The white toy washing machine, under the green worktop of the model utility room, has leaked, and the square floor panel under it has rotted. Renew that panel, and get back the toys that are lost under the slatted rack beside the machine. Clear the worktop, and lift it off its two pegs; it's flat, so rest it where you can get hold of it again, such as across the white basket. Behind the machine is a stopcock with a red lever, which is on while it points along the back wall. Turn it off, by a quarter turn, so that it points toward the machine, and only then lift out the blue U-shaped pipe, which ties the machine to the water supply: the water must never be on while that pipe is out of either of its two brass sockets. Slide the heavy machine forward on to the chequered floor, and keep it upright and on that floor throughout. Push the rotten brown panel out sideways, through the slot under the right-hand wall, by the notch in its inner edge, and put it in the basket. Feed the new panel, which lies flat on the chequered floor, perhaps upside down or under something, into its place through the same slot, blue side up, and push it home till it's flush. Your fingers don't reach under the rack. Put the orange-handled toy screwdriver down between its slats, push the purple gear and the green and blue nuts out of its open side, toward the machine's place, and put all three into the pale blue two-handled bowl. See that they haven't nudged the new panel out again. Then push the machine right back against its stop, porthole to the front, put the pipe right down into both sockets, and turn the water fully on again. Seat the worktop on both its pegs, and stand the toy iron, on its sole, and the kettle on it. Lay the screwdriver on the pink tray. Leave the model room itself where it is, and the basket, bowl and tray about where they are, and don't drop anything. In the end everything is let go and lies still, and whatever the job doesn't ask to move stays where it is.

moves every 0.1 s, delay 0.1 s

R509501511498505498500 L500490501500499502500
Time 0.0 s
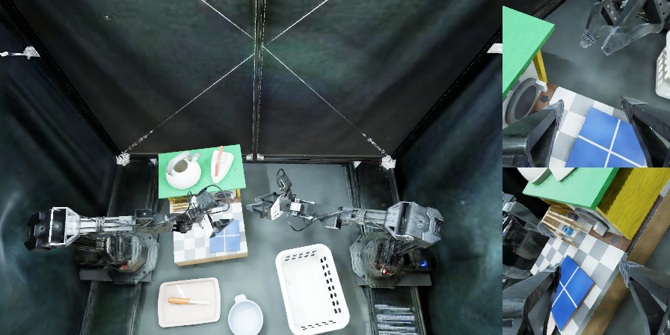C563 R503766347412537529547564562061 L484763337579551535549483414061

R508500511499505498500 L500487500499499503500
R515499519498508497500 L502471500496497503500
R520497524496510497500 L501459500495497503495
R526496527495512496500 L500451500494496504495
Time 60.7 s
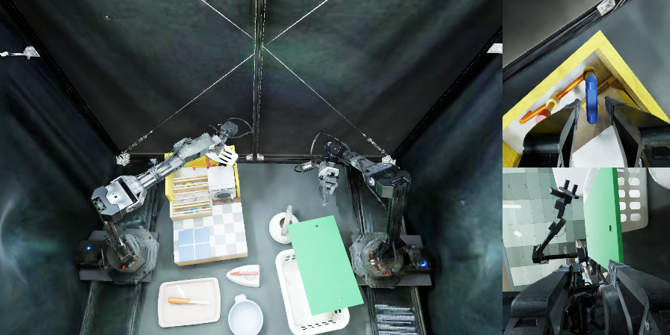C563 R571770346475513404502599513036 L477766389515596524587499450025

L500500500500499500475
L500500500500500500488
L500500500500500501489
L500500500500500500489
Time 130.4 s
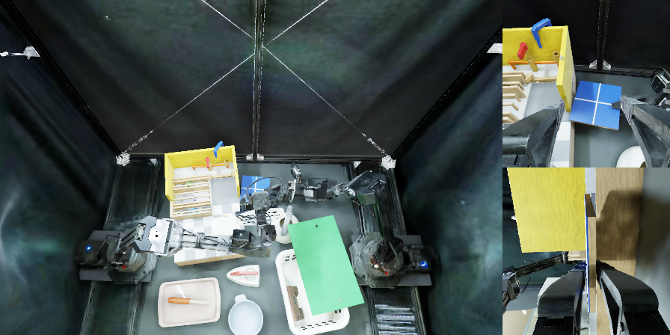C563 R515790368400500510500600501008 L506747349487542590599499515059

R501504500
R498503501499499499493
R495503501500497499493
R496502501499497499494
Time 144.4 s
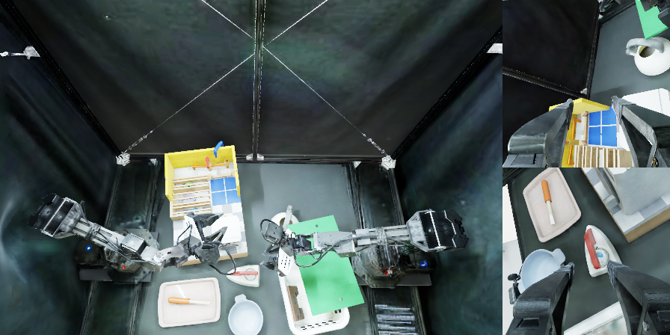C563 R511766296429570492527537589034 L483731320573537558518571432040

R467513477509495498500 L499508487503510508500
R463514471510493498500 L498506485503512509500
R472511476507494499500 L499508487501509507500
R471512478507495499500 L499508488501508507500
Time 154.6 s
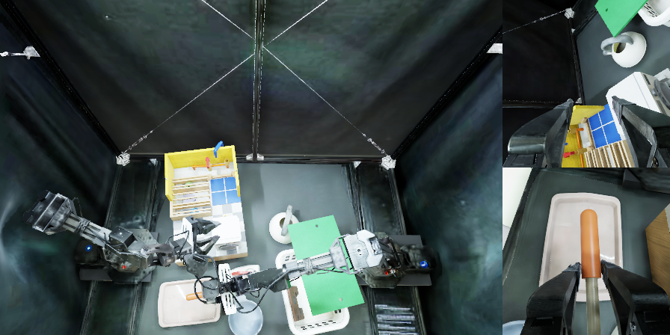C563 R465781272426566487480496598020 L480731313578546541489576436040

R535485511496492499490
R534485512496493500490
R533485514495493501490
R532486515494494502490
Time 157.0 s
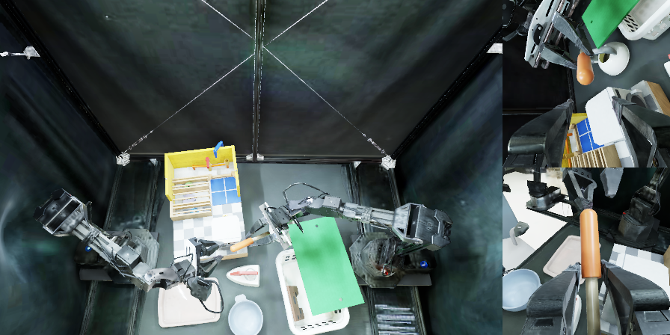C563 R499742306414524454452494587020 L483735299578547541488576436040

R501515500495500497490 L501498499
R500515498496500496490 L501498500
R500515498496499496490 L500498500
R500514499496500496490
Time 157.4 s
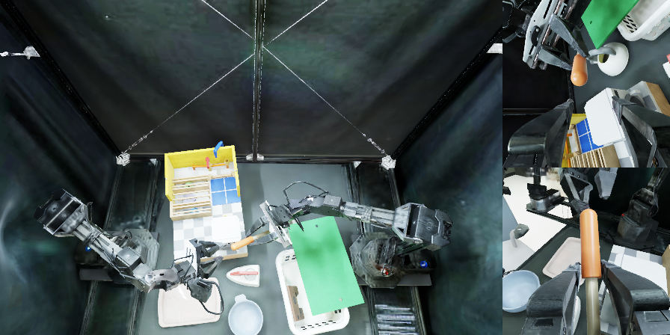C563 R499742306414523454452494587020 L483735298578547541488576436040

R499513499496500497490 L500497500
R499511499497500497490
R499508500
R499505500
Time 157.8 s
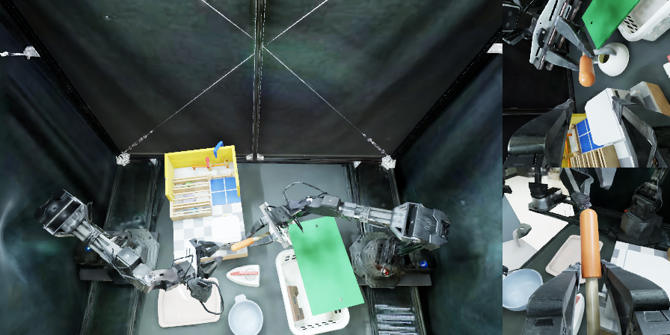C563 R499744306415524454452498588020 L483735298578547541488576436040

R500502500
hold
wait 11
L511504503
L522506505
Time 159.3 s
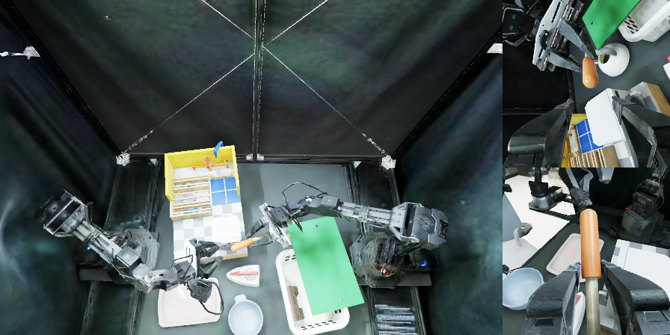C563 R499745306415524453452499587020 L483735298579547541488576436040

L525510509
L522511512
L518511510
L512507507
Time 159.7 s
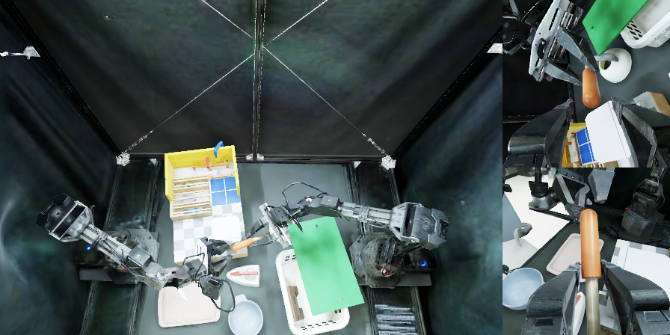C563 R499745306415524453452499587020 L491738300579546541488576436040

L509506507
L509506506
L509506506
L508505507
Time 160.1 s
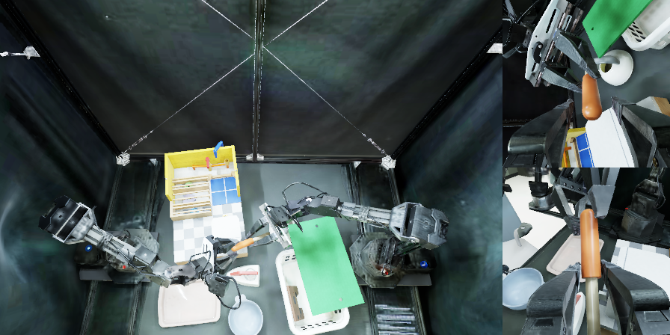C563 R499745306415524453452499587020 L494740302579546541488576436040

L508504505
L508505505
L506505506
L504503504
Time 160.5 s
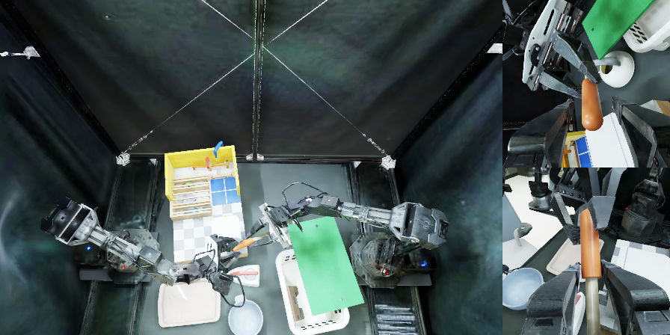C563 R499745306415524453452499587020 L497741303579546541488576436040

L502502503
L501501502
L501501502
L501501503
L501500503
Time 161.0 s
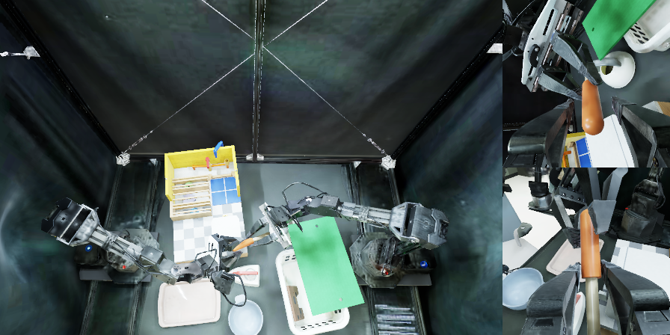C563 R499745306415524453452499588020 L497742303579546541488576436040

hold
hold
L500501500500500500460
L500500499500500500460
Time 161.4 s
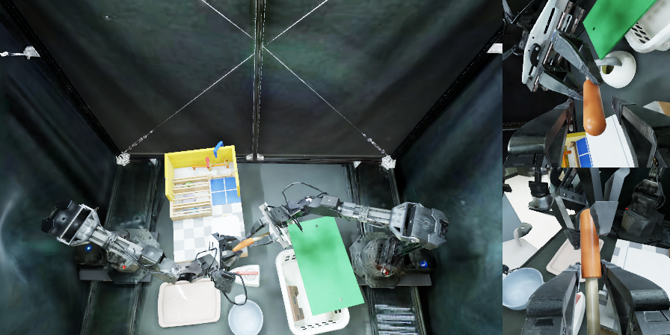C563 R499745306415524453452499588020 L497742304579546541489576436033

L500501499500500500475
L500500500500500500481
L500501500500500501481
L500500500500500500481
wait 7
R500499500500500500522
R500499499500500501522
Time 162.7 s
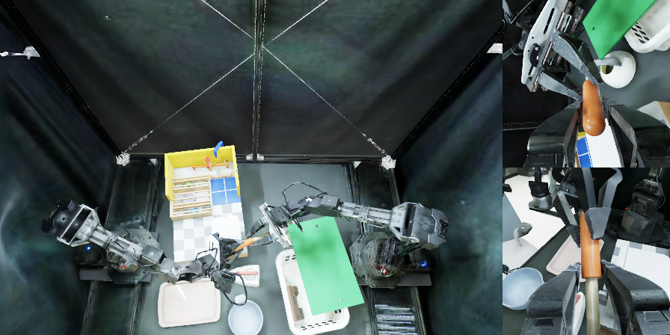C563 R499745306415524453452499588021 L497742304579546541489576436020

R500499499500500500517
hold
hold
hold
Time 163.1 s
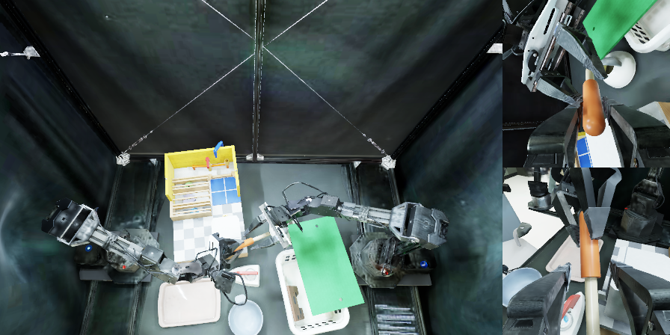C563 R499746306415525454452499588040 L498742304579546541489576436020

hold
R511496505
R521494511
R533493514
R539494514
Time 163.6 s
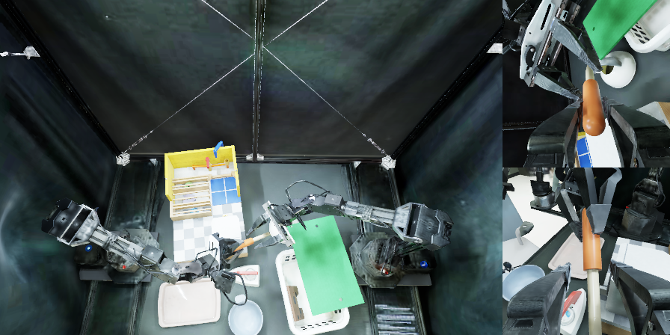C563 R503745308415525453451499587040 L498742304579546541489576436020

R538496511
R538499506 L495492498
R540501503 L489482497500501501490
R539503501 L487475496
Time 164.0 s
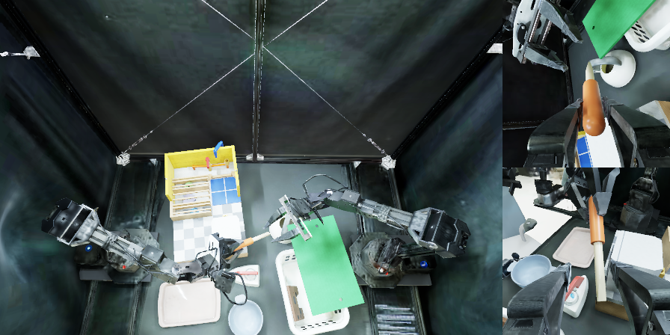C563 R517743311415524453452499588040 L497742304578547542488576436020

R540505501 L484475506499505504490
R541506501 L481479518499507508490
R539505501 L481482527498507508490
R539505501 L483487532497507509490
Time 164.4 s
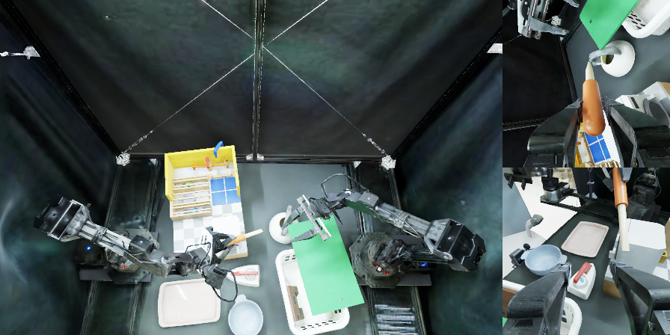C563 R531743312415524453452499588040 L491736308576553537477576439020

R541506501 L484492534496508510490
R538506501 L486494532496508509490
R532506501 L486494530496508509490
R527506500 L484495530496509510490
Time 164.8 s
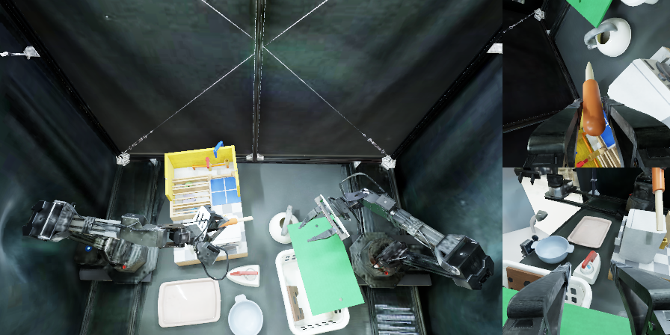C563 R544743312415524454452498588040 L484735320571564530459571443020

R523506500500499499500 L484496528496508509490
R513505501 L482496527495508509490
R505505501 L480497527496509510490
R501504500 L481496525496508509490
